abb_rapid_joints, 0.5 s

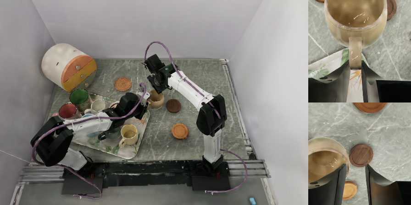R joints 37 114 107 -57 17 -3, 388 -77 168, 51 2 -86, 51 -81 29, 32. L joints -46 85 44 8 -2 0, 289 17 117, 62 -58 -52, -68 -73 0, 16. Camera -177 5 958, 51 -4 -86, -2 -100 4
T_ROB_R: MoveAbsJ [37.1,113.9,106.5,-56.8,17.1,-3.2], vmax, fine, tool0;
T_ROB_R: g_MoveTo 32.2;
T_ROB_L: MoveAbsJ [-45.8,84.7,44.4,8.1,-2.5,-0.5], vmax, fine, tool0;
T_ROB_L: g_MoveTo 16.3;

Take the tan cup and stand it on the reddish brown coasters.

T_ROB_R: MoveAbsJ [37.8,110.6,108.5,-58.0,18.1,-2.9], vmax, fine, tool0;
T_ROB_R: g_MoveTo 32.1;
T_ROB_L: MoveAbsJ [-45.8,83.8,44.3,13.0,-3.1,-0.4], vmax, fine, tool0;
T_ROB_L: g_MoveTo 0.0;
